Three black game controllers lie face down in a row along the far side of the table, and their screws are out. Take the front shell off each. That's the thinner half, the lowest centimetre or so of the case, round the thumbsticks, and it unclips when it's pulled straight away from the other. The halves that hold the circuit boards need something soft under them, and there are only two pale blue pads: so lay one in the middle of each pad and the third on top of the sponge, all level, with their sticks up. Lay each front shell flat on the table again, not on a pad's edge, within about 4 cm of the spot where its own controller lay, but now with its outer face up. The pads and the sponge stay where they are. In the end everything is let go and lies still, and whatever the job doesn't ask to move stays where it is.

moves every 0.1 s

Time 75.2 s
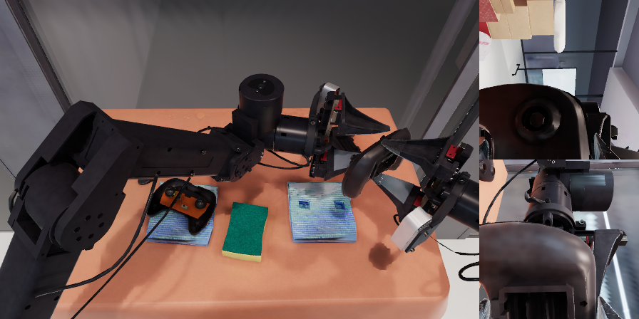C552 R554613337419500558500400501069 L556614341599500483500400500068

L494500511
L494500511
R502499501 L495500510
R502499501 L500499504
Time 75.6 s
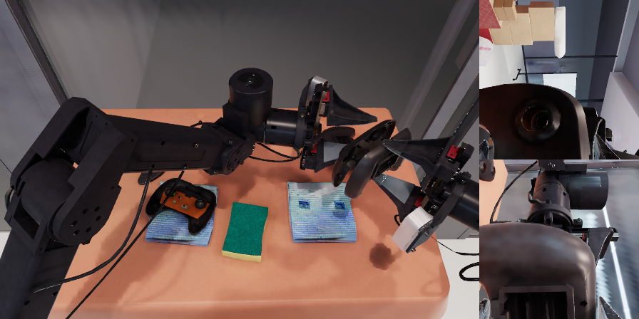C552 R554613337419500559500400501069 L553614346599500487500400500068

L505499494
L506499492
L505499492
L504499494
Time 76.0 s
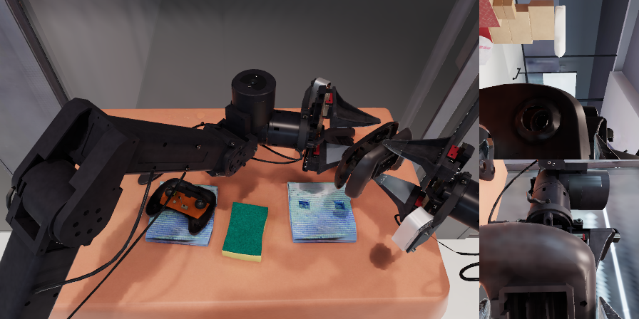C552 R554613337419500559500400501069 L554614345599500486500400500068

L502499498
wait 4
L499500501
L497500504
L492500511
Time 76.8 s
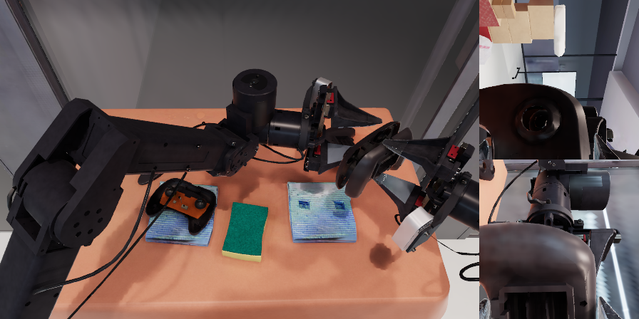C552 R554613337419500559500400500069 L554614345599500485500400500068

L487500518
L484501522
L483502522501500501490
L484507519505500504490
